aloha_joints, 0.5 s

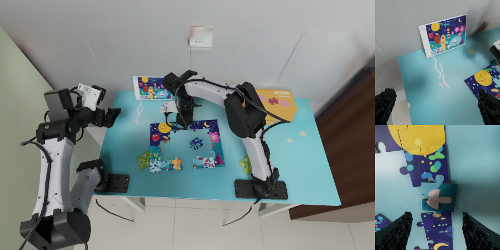R joints 47 124 100 -66 0 -42, 281 -2 42, -1 0 -100, 100 -2 -1, 58. L joints 15 37 40 -43 31 23, 231 282 198, 76 -33 -57, -39 -92 1, 94. Camera -195 -25 826, 50 1 -87, 4 -100 1
[0.267, 0.643, 0.691, -0.759, 0.541, 0.404, 1.00, 0.822, 2.170, 1.751, -1.152, -0.007, -0.739, 0.62]

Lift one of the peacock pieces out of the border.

[0.267, 0.643, 0.691, -0.759, 0.541, 0.404, 1.00, 0.824, 2.174, 1.745, -1.130, 0.004, -0.732, 0.63]
